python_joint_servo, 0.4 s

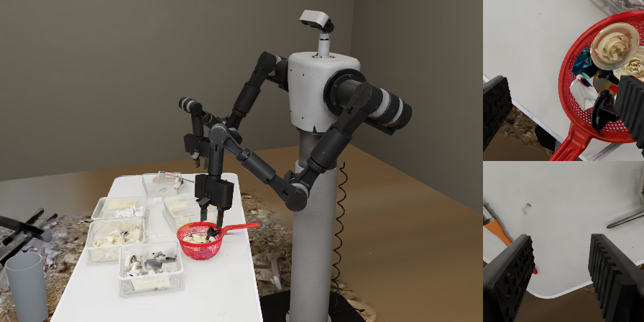R joints -67 74 75 -112 19 137 -21, 403 -338 113, -10 -14 -99, 66 -75 4, 34. L joints -117 -106 115 -99 13 126 -49, 546 294 161, 12 10 -99, 46 -89 -3, 67. Camera 944 1676 893, -32 -88 -34, -94 34 0
right.servo_j([-1.165, 1.294, 1.315, -1.958, 0.337, 2.399, -0.366])
right.gripper.move(0.034)
left.servo_j([-2.041, -1.851, 2.003, -1.729, 0.222, 2.198, -0.853])
left.gripper.move(0.067)

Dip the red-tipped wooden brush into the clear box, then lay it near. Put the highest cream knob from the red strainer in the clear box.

right.servo_j([-1.122, 1.339, 1.039, -1.948, 0.372, 2.399, -0.418])
left.servo_j([-2.071, -1.905, 2.120, -1.579, 0.273, 2.111, -1.190])
left.gripper.move(0.066)
